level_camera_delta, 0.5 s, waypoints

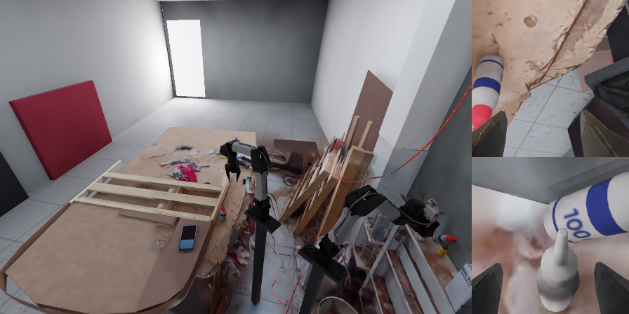R 971 873 766, 94 33 3, 4 0 -100, 57. L -18 864 1175, 1 100 -1, 99 0 14, 44. Camera 1064, 0 50 86, 100 0 0

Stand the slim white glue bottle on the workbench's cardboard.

R506516499499499503501 L500500500500500500499
